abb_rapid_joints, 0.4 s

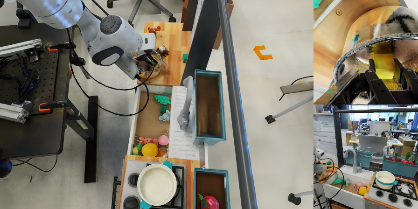R joints -8 67 14 -100 -23 189 -22, 667 141 25, 37 24 -90, -63 77 -5, 30. Camera 647 -460 779, 3 45 -89, 100 -8 -1
MoveAbsJ [-8.0,66.7,14.3,-100.5,-22.5,188.9,-21.7], vmax, fine, tool0;
g_MoveTo 30.1;

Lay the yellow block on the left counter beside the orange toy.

MoveAbsJ [-9.2,60.4,14.3,-107.8,-23.0,190.0,-21.1], vmax, fine, tool0;
g_MoveTo 0.0;
